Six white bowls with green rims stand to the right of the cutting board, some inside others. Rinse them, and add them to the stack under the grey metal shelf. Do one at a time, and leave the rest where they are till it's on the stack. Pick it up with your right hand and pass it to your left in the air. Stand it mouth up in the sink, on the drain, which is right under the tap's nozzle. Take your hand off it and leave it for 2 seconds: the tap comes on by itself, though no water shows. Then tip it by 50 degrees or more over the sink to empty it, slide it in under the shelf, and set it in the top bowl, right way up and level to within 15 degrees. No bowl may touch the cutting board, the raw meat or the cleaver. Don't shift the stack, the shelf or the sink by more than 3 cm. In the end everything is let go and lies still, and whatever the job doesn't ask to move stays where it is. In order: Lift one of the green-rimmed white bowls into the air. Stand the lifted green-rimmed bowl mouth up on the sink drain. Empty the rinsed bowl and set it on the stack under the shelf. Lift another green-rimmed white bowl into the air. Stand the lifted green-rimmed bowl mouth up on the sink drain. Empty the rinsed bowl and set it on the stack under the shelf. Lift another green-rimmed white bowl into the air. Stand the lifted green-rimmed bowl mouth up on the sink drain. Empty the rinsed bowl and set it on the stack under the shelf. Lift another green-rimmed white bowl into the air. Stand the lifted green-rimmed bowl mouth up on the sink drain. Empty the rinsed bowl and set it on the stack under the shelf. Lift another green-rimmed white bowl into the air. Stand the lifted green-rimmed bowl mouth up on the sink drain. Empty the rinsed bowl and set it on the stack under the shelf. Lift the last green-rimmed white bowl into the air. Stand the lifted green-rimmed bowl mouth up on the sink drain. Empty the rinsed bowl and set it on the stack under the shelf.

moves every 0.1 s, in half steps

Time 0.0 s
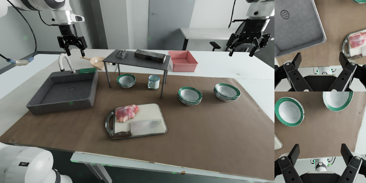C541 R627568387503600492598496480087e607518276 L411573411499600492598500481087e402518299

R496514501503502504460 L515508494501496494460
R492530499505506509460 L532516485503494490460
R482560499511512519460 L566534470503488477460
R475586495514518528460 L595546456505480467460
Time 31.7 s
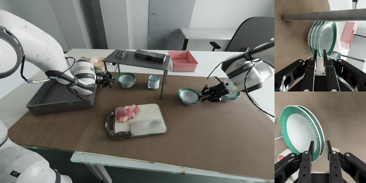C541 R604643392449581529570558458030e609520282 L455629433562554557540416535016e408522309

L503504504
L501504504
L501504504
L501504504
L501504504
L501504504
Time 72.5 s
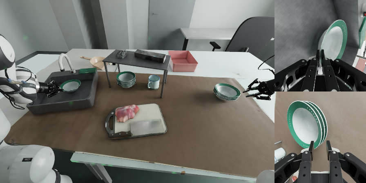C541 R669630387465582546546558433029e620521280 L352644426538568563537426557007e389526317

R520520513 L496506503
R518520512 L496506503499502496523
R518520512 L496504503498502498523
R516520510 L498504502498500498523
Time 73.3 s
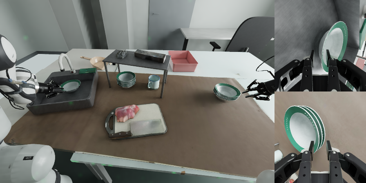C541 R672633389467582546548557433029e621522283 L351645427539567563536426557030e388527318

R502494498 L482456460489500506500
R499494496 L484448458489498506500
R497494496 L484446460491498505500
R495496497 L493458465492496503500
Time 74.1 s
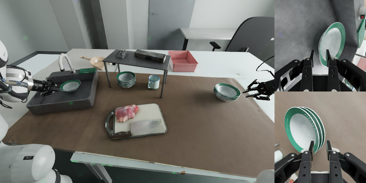C541 R672633389467582547548557433029e622522283 L347639423538571559539429559030e388524313

R495496497 L505490475
R495496497 L503488479
R495496497 L506488485
R495496497 L507492491
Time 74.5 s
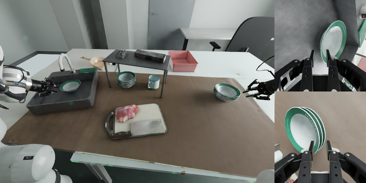C541 R672632389468582547548557433029e622522283 L347638420537572559538431561030e388523311

R495498495 L506498497
R495500495 L504502501
R497502494 L501506504
R497502496 L497504505
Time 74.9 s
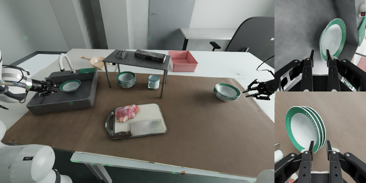C541 R672632389467582547548557434029e621522282 L349637420537572559538431561030e388522309

L495504505
L495504505
L497504505
L497504505
L497504505
L497504505
L497504505
L497504505
L497504505
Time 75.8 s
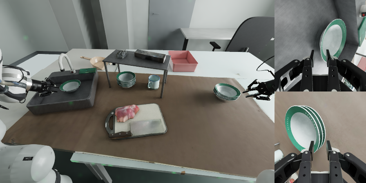C541 R672632389467582547548557433029e621522282 L348637420537572558538431561030e388523310

L497502505
hold
hold
hold
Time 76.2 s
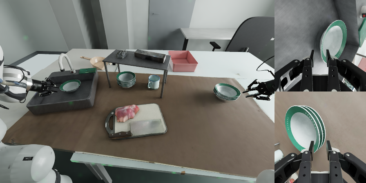C541 R672632389467582547548557433029e621522282 L348638421537572558538431561030e388523311

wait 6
L509506505508500497500
L516516510511500492500
L523526519519500489500
L526538525524500486500
L519538522525500488500
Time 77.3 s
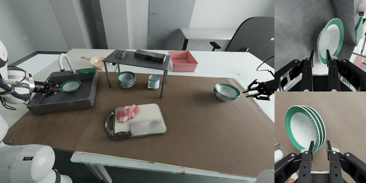C541 R672632389467582547548557433029e621522282 L351640423541566563534425556030e388524313

L513534518521500491500
L506520513515498494500
L502506512512498496500
L499496510510498499500
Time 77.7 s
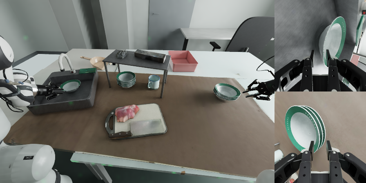C541 R672632389467582547548557433029e621522282 L353644424543561566531421553030e387526317

L497492510510500501500
L497494510508500501500
L497494508508498501500
L499498506506498501500
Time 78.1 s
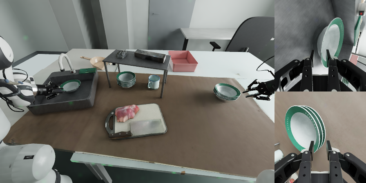C541 R672632389467582547548557433029e621522282 L352643425543560568531420551030e387526317

hold
L500502500502500500471
L500502498500500500471
L502502498500500500473
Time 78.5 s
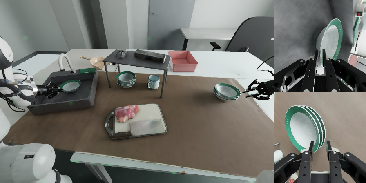C541 R672632389467582547548557433029e621522282 L352643425543559569531419550009e386526317

L502502498500500500488
L502502498500500500494
L502502498500500500494
L501490494494502503494
L502478488489506506494
L501450478480510513494
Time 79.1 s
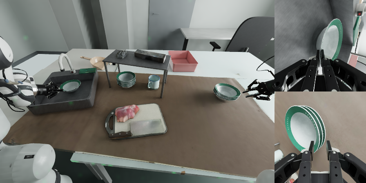C541 R672632389467582547548557433029e621522282 L352643425544560567533420550006e387526316

L499422466469514521494
L497406462462516530494
L499396464461516536494
L497406468460516542494
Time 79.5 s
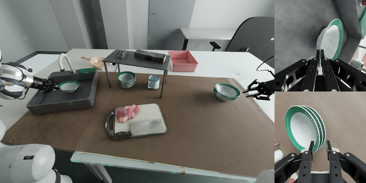C541 R672632389467582547548557433029e621522282 L352634419541578548549437560006e388522308

L494422473460516546494
L490436475460516548494
L487444480463516550494
L489444481463516550494
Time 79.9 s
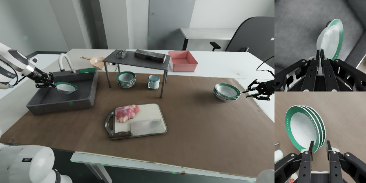C541 R672632389467582547548557433029e621522282 L351627414524593526568465564006e391520302

L491442481460516548494
L489438481460516548494
L487436482461516550494
L484440484466516547494
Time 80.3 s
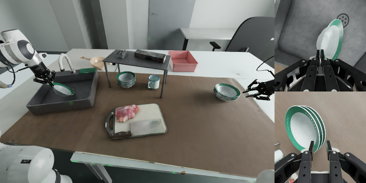C541 R672632389467582547548557433029e621522282 L351621410504600503580495560006e392520302

L482444488470514545494
L481454495477508536494
L480462499482504531494
L479472505489500524494
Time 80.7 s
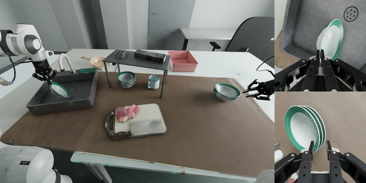C541 R672632389467582547548557433029e621522282 L352617408491599491584512553006e394520303

L479478509495498519495
L481480509498498514494
L483480508500496514494
L489478510503498508494
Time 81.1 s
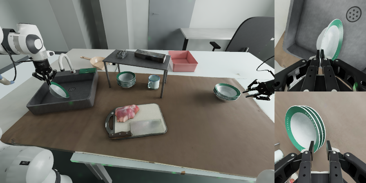C541 R672632389467582547548557433029e621522282 L350616408488599489584516552006e394520304

L500480512508500499495
L514486512514504482495
L528492512520506469495
L540492514527510452495
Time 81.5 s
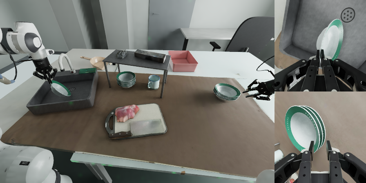C541 R672632389467582547548557433029e621522282 L353615410496600493585507552006e393520304

L545490516535512445494
L548490513538514440495
L550490511542514439495
L553490507542514438495
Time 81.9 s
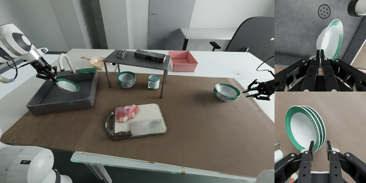C541 R672632389467582547548557433029e621522282 L361615413526596507586473544006e392520303

L557490506542512438495
L568494498538512438495
L576500493533514437495
L599508486532512439495
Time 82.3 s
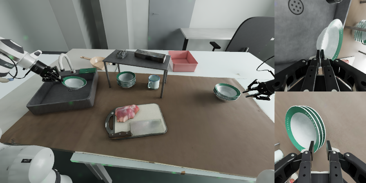C541 R672632389467582547548557433029e621522282 L373615413557580519574440531006e391520303

L615516484530508439495
L639516482526498454495
L657512480519488465495
L673502479515476480495
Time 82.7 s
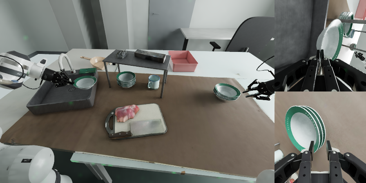C541 R672632389467582547548557433029e621522282 L393619412574562524558422524006e391520302

L682490474513468490495
L683482466510464497495
L678478457506460497495
L657480455504462499495
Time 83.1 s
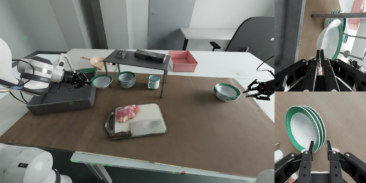C541 R672632389467582547548557433029e621522282 L422619412571559537552420528006e396517290

L635486457502464500495
L596490464502470500495
L565492473500474500495
L525494480500482500495
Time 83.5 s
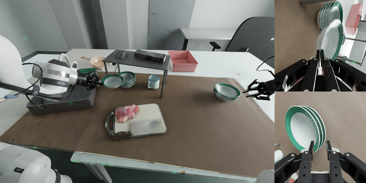C541 R672632389467582547548557433029e621522282 L441619408567560544550420533006e398516282

L500494488500486498495
L486492490502488498495
L483492492502488498495
L482492490502488500495
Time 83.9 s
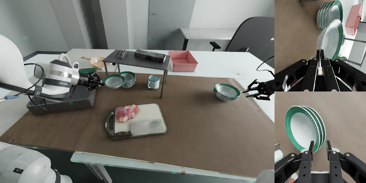C541 R672632389467582547548557433029e621522282 L442619408566560545548420535006e398516281

L482492490502490500495
L488492490502492500495
L494490489
L499492492
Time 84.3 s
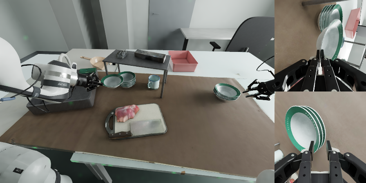C541 R672632389467582547548557433029e621522282 L440618407565559548547419536006e398516279

L501496496
hold
L501502504
L501504506
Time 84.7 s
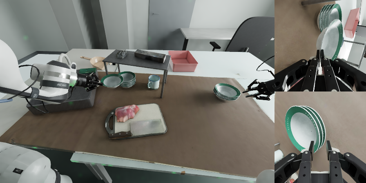C541 R672632389467582547548557433029e621522282 L440617406565559549547419536006e397516278

L501504506
L501504506
L499504506
L499504506
L499504506
L499504506
R495510505 L509504521
R490522512 L519504538500498500495
R482534519 L540506569500496500495
R479544523 L558508595500494500495
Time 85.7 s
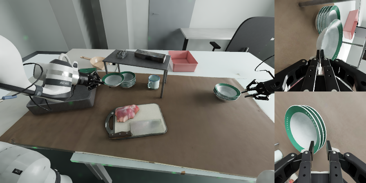C541 R671634390468583546549556433029e621522283 L443616410564558550545419536006e398516282

R481544523 L573512617500494500495
R483538523 L581518632500492500495
R490526518 L584522638500492500495
R494514515 L582524638500492500495
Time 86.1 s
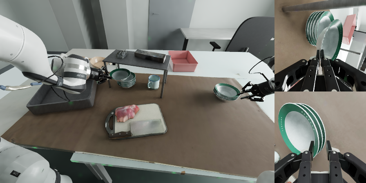C541 R669639391468584544549555432029e621524286 L454617426563558552544418538006e404518297

R498506512505502503500 L565540614500494500495
R498502512505500503500 L547552590500494498495
R498502512505500503500 L526552557
R498502512505500503500 L511544535
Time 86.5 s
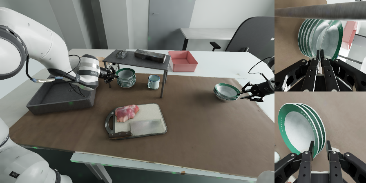C541 R668639392468583545549555432029e621524286 L461625438562558553541419541006e409523311

R497504510 L503530520
R499504508 L500518512506502501495
R503504504 L499506508506502501495
R504502501 L499500506506502501495
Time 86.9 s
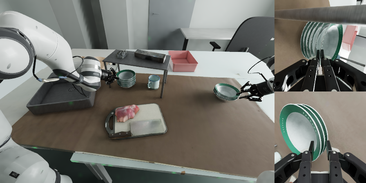C541 R668639393467583546548556433029e622524287 L462629439561558554541418541006e411525314

R504500499 L499498506
L499498506
L499498506
L499498506
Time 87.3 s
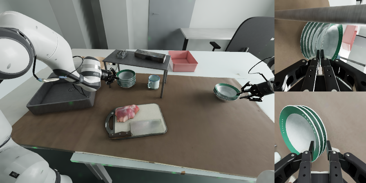C541 R669639393467582546548557433029e622525287 L462628439561557554541418540006e411525314

R498498498 L499498504
R496498499 L499500504
L499500504500500500514
L499500504500500500511
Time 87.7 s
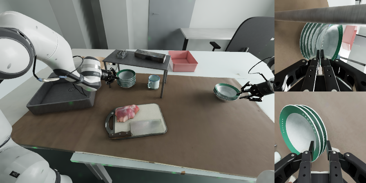C541 R668639393467582546548557433029e622525287 L462628440562557554542418539011e410525314

L498500502500500500511
hold
L493498491
L486492484
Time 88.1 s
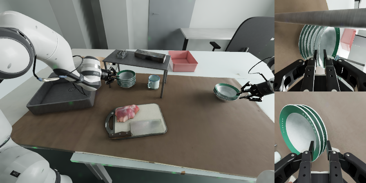C541 R668639393467582546548557433029e622525287 L461628440561557555541418539016e410525314

L472480472
L462468459
L461462451
L464460443
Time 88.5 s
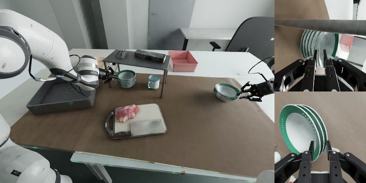C541 R668639393467582546548557433029e622525287 L457625440560556556541417538016e409523312

L474470447
L485480454496504499500
L492490461494504499500
L495494468494504499500
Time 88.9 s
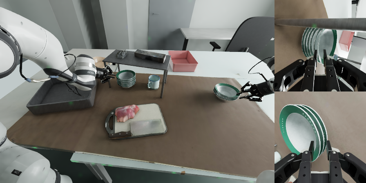C541 R668639393467582546548557433029e622525287 L455623437560556557542417538016e407522308

L498496470494504499500
L498496472494504499500
L496494474496504499500
L497492480
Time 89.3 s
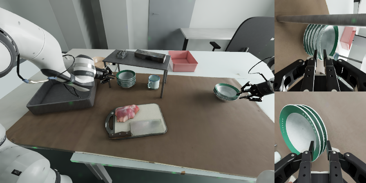C541 R668639393467582546548557433029e622525287 L455623435561557555542418539016e407521307

L498494488
L501496496
hold
L505502503
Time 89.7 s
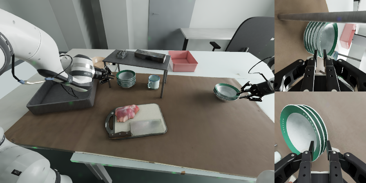C541 R668639393467582546548557434029e622524287 L454621433562557554542418539016e406520305

L505504505
L503504506
L501504506
L499504506
